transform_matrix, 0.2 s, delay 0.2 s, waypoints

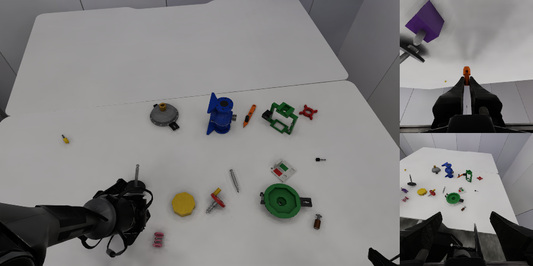R 102 -295 224, 82 11 -57, 16 -99 4, 100. L 296 264 58, 40 55 -73, -82 57 -3, 9. Camera 14 44 688, 60 -6 -80, -10 -99 0
right matrix: 0.556 0.157 0.816 0.102 0.123 -0.987 0.106 -0.295 0.822 0.041 -0.568 0.224; gripper: 0.100
left matrix: -0.399 -0.824 0.403 0.296 -0.617 0.566 0.546 0.264 -0.678 -0.031 -0.734 0.058; gripper: 0.009

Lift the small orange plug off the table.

left matrix: -0.293 -0.869 0.399 0.306 -0.833 0.436 0.340 0.222 -0.469 -0.233 -0.852 0.077; gripper: 0.000
